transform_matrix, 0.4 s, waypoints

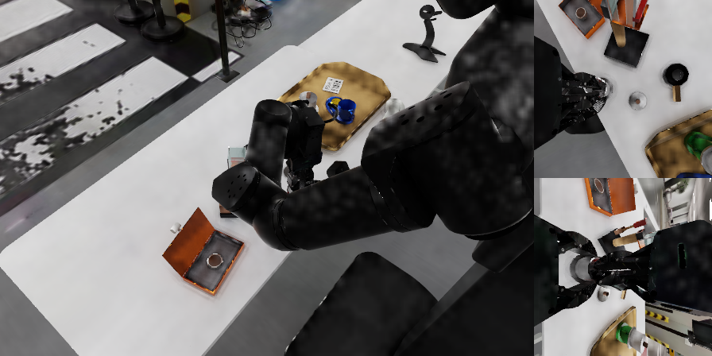R 321 -1 56, 87 -2 -50, -2 -100 0, 56. L 319 -4 93, -1 -1 -100, -49 -87 2, 10. Camera 5 535 918, 38 -48 -79, -78 -62 0
right matrix: 0.500 -0.023 0.866 0.321 -0.015 -1.000 -0.018 -0.001 0.866 -0.004 -0.500 0.056; gripper: 0.056
left matrix: 0.870 -0.493 -0.011 0.319 -0.494 -0.870 -0.014 -0.004 -0.003 0.018 -1.000 0.093; gripper: 0.010

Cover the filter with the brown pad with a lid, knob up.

right matrix: 0.502 -0.024 0.864 0.321 -0.014 -1.000 -0.019 -0.002 0.865 -0.002 -0.502 0.055; gripper: 0.015
left matrix: 0.778 -0.591 0.211 0.349 -0.564 -0.806 -0.179 -0.037 0.276 0.020 -0.961 0.107; gripper: 0.024
